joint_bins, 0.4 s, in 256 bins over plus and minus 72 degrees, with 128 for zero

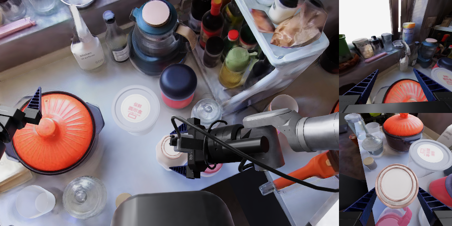R joints 73 -151 -50 -127 -49 -5 -66, 283 -42 119, 6 74 -66, 100 -9 0, 93. L joints 10 42 28 -134 58 49 93, 438 327 279, 93 -24 -29, -25 -97 0, 103. Camera 132 -24 1060, 27 -2 -96, -6 -100 0

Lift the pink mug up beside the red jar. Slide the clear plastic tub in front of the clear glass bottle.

126 127 129 128 128 128 128 255 128 128 128 128 128 128 128 255
